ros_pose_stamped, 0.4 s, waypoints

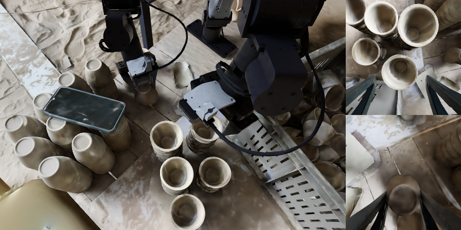R 337 254 46, 14 52 -84, 96 -28 -1, 54. L 322 480 169, 35 -5 -93, -8 -100 3, 83. Camera 513 572 574, -30 -33 -89, -75 67 0
right_pose: {position: {x: 0.3373, y: 0.2540, z: 0.0462}, orientation: {x: -0.766, y: -0.577, z: -0.224, w: 0.173}}
right_gripper: {position: 0.0539}
left_pose: {position: {x: 0.3223, y: 0.4800, z: 0.1694}, orientation: {x: 0.983, y: -0.039, z: 0.181, w: 0.020}}
left_gripper: {position: 0.0833}

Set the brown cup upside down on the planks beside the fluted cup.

right_pose: {position: {x: 0.3367, y: 0.2529, z: 0.0309}, orientation: {x: -0.768, y: -0.576, z: -0.221, w: 0.172}}
right_gripper: {position: 0.0498}
left_pose: {position: {x: 0.3249, y: 0.4811, z: 0.1554}, orientation: {x: 0.982, y: -0.038, z: 0.186, w: 0.014}}
left_gripper: {position: 0.0842}
